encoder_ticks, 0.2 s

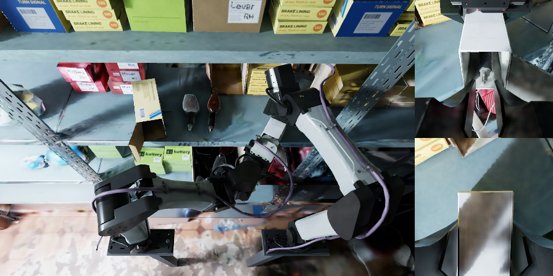R joints 19 84 82 -53 33 39, 353 -208 55, 63 -36 -69, -50 -86 -1, 55. L joints -72 93 47 44 -40 -1, 244 -142 34, 85 -52 -3, -52 -85 0, 24. Camera -119 41 679, 52 -1 -85, 0 -100 1
2260,3007,2981,1444,2422,2487,55,1230,3107,2583,2546,1589,2031,24

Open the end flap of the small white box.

2260,3007,2981,1444,2422,2487,15,1254,3153,2627,2528,1612,2035,25
